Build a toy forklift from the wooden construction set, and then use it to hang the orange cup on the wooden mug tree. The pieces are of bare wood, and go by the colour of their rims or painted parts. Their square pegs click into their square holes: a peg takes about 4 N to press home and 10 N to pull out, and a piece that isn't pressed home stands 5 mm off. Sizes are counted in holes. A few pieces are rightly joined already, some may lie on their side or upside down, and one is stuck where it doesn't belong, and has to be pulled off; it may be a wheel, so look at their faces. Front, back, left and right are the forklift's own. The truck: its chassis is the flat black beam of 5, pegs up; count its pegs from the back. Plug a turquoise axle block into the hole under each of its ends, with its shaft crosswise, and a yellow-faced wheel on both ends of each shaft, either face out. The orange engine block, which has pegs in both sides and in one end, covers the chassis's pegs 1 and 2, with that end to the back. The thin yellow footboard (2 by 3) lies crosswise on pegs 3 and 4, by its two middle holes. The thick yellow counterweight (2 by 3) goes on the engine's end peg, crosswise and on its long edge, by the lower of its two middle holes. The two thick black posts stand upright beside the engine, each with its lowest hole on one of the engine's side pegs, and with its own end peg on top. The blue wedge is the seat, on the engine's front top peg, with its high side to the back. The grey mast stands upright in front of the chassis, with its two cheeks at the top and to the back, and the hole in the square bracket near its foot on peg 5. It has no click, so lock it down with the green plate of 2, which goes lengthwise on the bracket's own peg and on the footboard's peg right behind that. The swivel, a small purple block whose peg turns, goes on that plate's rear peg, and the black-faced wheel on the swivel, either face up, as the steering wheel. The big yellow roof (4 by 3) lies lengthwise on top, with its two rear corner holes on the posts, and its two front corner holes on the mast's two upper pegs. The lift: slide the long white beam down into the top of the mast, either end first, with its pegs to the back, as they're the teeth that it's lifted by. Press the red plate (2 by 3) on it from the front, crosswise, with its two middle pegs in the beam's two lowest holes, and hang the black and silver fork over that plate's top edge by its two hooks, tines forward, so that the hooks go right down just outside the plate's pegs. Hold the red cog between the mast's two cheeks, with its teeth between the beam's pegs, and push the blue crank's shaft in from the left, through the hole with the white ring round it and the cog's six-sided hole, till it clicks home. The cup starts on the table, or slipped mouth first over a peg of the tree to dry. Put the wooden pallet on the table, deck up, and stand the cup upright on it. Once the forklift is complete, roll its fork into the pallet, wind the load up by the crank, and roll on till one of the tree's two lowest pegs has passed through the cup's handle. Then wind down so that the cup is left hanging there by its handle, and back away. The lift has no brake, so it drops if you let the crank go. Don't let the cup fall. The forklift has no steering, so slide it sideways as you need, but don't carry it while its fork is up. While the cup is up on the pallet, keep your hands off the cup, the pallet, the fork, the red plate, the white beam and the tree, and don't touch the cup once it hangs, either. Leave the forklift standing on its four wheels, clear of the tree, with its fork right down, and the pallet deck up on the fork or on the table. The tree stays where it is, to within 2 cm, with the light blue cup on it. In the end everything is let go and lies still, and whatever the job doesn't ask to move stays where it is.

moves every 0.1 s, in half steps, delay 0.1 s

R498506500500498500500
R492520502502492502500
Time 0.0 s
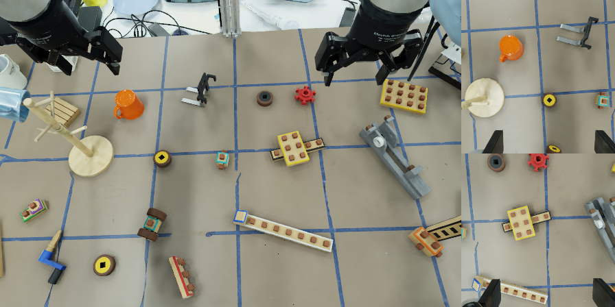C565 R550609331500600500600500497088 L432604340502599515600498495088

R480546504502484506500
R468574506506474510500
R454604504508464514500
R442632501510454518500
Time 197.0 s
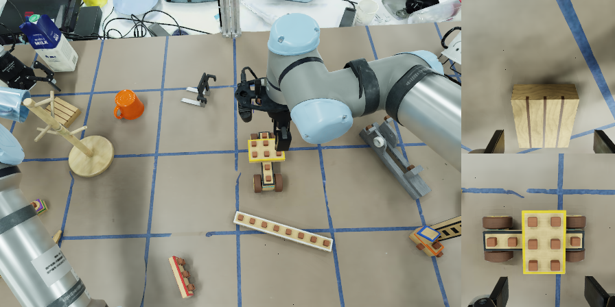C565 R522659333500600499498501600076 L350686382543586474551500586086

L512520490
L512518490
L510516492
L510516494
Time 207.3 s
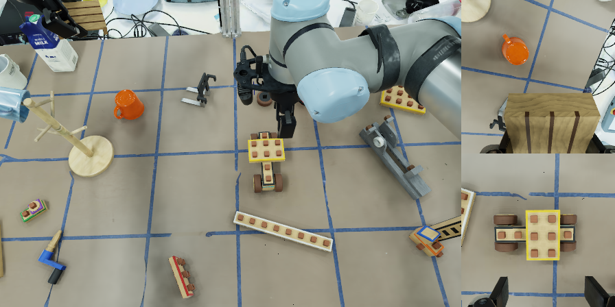C565 R522644333500600499498501600076 L416606378515593534469472591069

L502496498
L502496498
hold
hold
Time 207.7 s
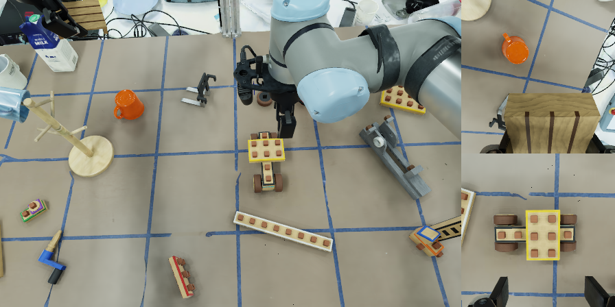C565 R522644333500600499498501600076 L416605378515593534468472591069

hold
L504508500
L518530496498492500490
L538562488498482498490
L562600475500470498490
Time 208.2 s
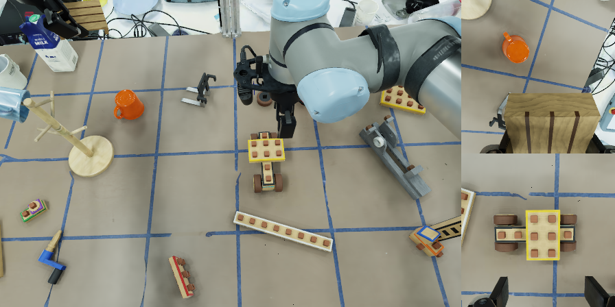C565 R522644333500600499498501600076 L417606378515593534468472590069

L584634459500460496490
L601660437502452492490
L613678415504444490490
L619686393506440488490
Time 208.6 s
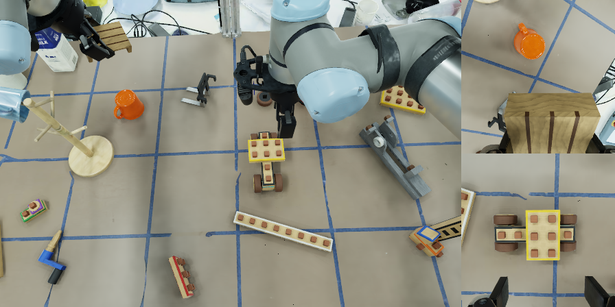C565 R522644333500600499498501600076 L426621373511593536454473584069

L615682373508440486490
L605670363510442486490
L591648361510446486490
L571620375508454486490
